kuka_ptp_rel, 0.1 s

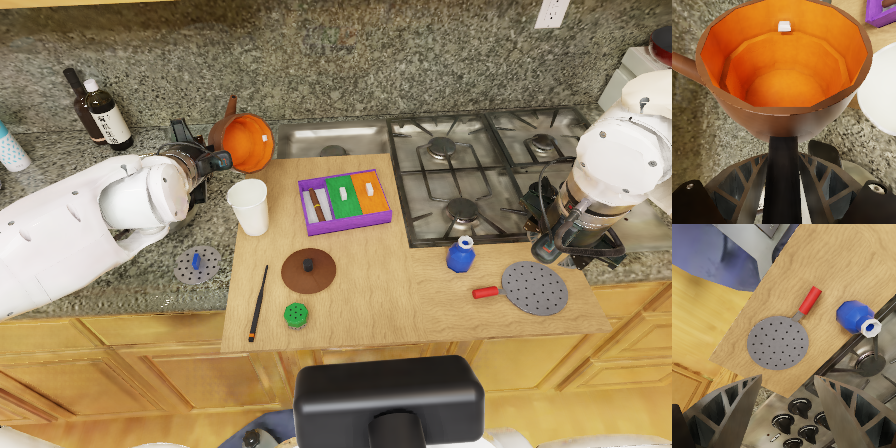R joints 99 -53 -85 -119 35 -13 68, 344 -309 210, 23 -14 -96, 78 62 10, 43. L joints -50 -27 48 -112 -33 38 -12, 604 273 225, 87 0 -49, -48 -12 -87, 21. Camera -21 27 722, 65 -1 -76, -4 -100 -3

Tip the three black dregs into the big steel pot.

R: GRIP(43.2)
L: PTP_REL {A1 0.09, A2 -0.84, A3 -1.61, A4 -0.40, A5 -3.11, A6 1.28, A7 -0.81}
L: GRIP(0.0)
